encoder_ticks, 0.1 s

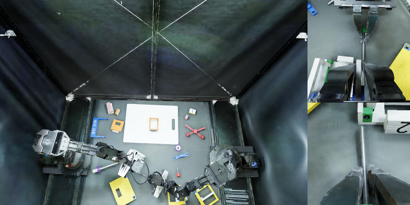R joints 29 30 27 78 -47 -36, -101 17 16, 37 79 -50, 90 -43 -1, 5. L joints -3 -1 41 -27 21 43, -55 87 72, -21 -48 -85, -92 40 0, 9. Camera -177 10 1254, 42 -2 -91, 2 -100 3
2376,2386,2355,2932,1512,1637,5,2013,2042,2513,1736,2287,2534,9

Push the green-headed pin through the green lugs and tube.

2378,2382,2358,2929,1517,1635,0,2013,2042,2513,1736,2287,2534,0
